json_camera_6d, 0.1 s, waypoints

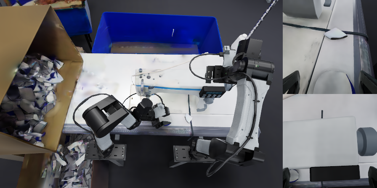R 328 -75 684, 3 -4 100, 100 4 -3, 98. L 142 123 887, 89 9 45, 15 87 -47, 76. Camera 889, 0 -47 -88
{"right": {"position": [0.328, -0.075, 0.684], "rotation": [0.041, -0.998, -0.038, 0.999, 0.042, -0.033], "gripper": 0.098}, "left": {"position": [0.142, 0.123, 0.887], "rotation": [0.429, -0.488, -0.760, 0.153, 0.869, -0.471], "gripper": 0.076}}

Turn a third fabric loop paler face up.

{"right": {"position": [0.328, -0.075, 0.684], "rotation": [0.041, -0.998, -0.038, 0.999, 0.042, -0.033], "gripper": 0.098}, "left": {"position": [0.086, 0.124, 0.902], "rotation": [0.429, -0.727, -0.536, 0.491, 0.686, -0.537], "gripper": 0.070}}
